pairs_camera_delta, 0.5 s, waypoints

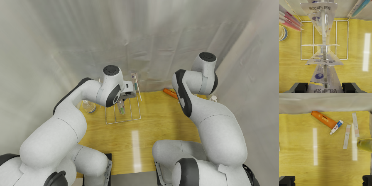R 287 -13 891, 1 49 87, 100 -7 3, 78. L -119 41 904, 0 49 87, 99 -13 7, 41. Camera 1126, -1 -48 -88

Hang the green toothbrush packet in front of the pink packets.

R: position x=+0 y=+0 z=+0 rotation rx=+0.0 ry=-0.1 rz=+0.0 | L: position x=+4 y=+49 z=-29 rotation rx=+1.0 ry=+0.0 rz=-0.6 grip=-4
